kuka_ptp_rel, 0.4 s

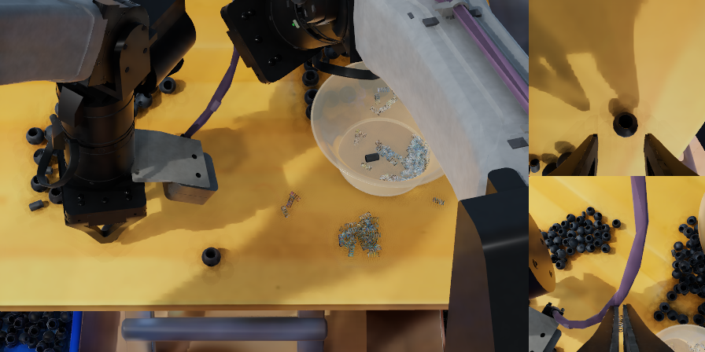R joints 13 76 57 -35 -17 -22, 324 -62 181, 47 42 -78, 65 -76 -1, 2. L joints -30 100 56 -54 -3 48, 225 75 32, -9 11 -99, -97 -21 7, 30. Camera -150 -74 755, 50 0 -87, 0 -100 0

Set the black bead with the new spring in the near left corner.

R: GRIP(0.0)
L: PTP_REL {A1 -0.20, A2 1.30, A3 -0.77, A4 1.25, A5 -0.05, A6 -0.13}
L: GRIP(30.1)
